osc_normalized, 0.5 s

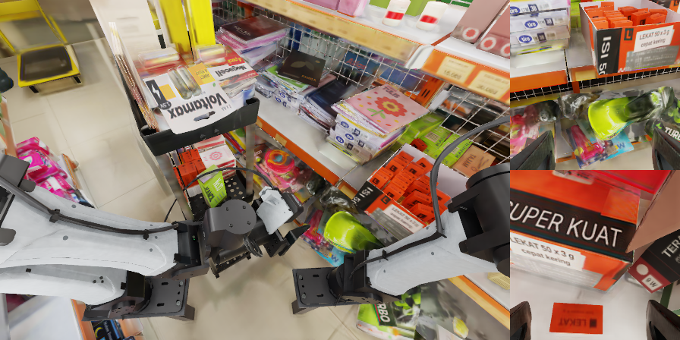R -19 -620 134, 56 -57 -60, -65 -75 11, 73. L 119 -120 130, 42 -87 -26, -90 -43 -1, 66. Camera -83 -7 546, 62 -6 -78, -5 -100 3

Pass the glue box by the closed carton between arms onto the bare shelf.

[-0.060, 0.064, 0.001, 0.009, -0.005, 0.002, -0.51, 0.000, 0.000, 0.000, 0.000, 0.000, 0.000, -0.34]
